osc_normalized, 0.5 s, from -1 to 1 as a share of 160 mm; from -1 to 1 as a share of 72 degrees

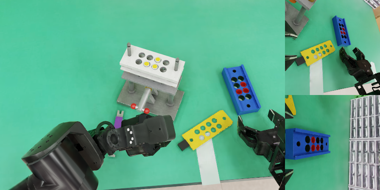R 498 -275 32, 93 15 -34, 16 -99 0, 85. L 427 -13 120, 33 -67 -67, -94 -15 -32, 30. Camera 150 52 831, 47 -2 -88, -5 -100 0

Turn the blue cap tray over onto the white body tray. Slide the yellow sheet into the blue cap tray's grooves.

[0.000, 0.000, 0.000, 0.000, 0.000, 0.000, -0.61, -0.127, -0.093, -0.360, -0.244, 0.146, 0.234, 0.14]
